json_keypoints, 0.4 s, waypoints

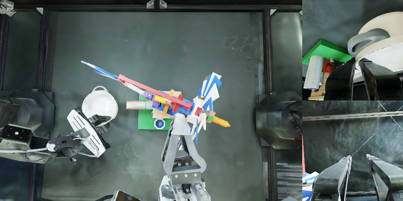R -3 -41 416, 99 13 1, -1 -3 100, 22. L -8 144 83, 32 -39 -86, 75 66 -3, 3. Camera 2 -4 694, 9 2 -100, 1 -100 -2
{"right": {"points": [-121.5, -56.3, 414.6, -2.4, -40.0, 394.8, -2.7, -41.1, 436.5]}, "left": {"points": [-45.9, 190.9, 186.4, 0.8, 151.5, 82.4, -16.5, 136.0, 83.1]}}

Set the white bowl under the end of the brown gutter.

{"right": {"points": [-121.5, -56.2, 414.5, -2.5, -39.9, 394.8, -2.7, -41.1, 436.4]}, "left": {"points": [-39.4, 186.8, 171.7, 5.8, 147.5, 67.3, -9.9, 134.7, 67.2]}}
